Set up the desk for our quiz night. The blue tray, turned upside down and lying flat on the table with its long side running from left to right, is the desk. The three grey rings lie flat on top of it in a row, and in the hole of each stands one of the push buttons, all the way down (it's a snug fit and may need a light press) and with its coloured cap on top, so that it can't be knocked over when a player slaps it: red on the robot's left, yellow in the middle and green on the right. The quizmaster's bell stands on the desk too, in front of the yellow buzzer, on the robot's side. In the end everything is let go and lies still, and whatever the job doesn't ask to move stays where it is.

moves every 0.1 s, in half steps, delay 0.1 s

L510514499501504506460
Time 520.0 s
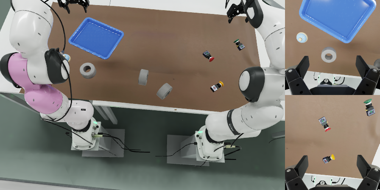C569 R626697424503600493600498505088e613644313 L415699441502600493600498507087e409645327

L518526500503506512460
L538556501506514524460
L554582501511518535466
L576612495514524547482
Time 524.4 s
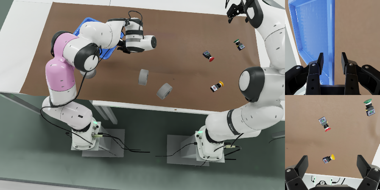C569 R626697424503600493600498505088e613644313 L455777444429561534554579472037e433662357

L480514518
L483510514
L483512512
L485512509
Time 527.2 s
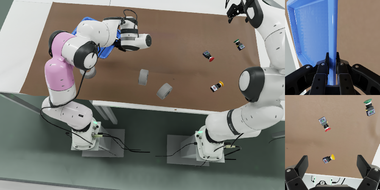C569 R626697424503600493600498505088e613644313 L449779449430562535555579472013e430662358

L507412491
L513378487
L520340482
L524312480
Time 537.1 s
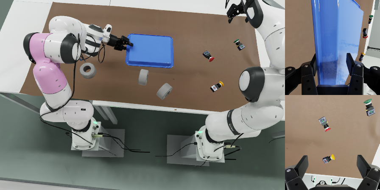C569 R626697424503600493600498505088e613644313 L484774440586550498550413499056e412657357

L498496498
L498496498
L498498498
L498500496
L498500496
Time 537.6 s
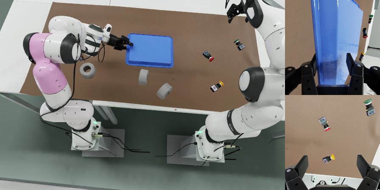C569 R626697424503600493600498505088e613644313 L484773440586550498550414499056e412657357

L498502496
L484502497
L470502497
L456500498
L448498499
L446494499
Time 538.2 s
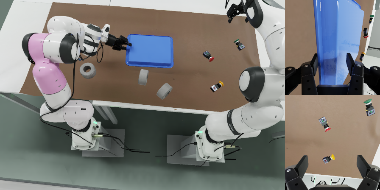C569 R626697424503600493600498505088e613644313 L481773440586551498551414500056e411657356

L447490497
L449466497
L449444495
L475422466491508517500
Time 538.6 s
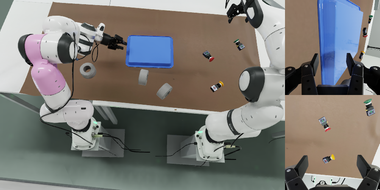C569 R626697424503600493600498505088e613644313 L472769441587550498550413500056e409655353

L500408436485516534500
L541416404476524550524
L572428383475528560524
L591446371474530565524
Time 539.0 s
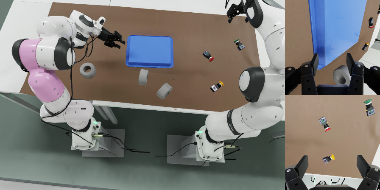C569 R626697424503600493600498505088e613644313 L474757429572567481568427502068e411649342

L595462371472532565511
L591472377470532565500
L588478390470532563500
L589484399470532563500
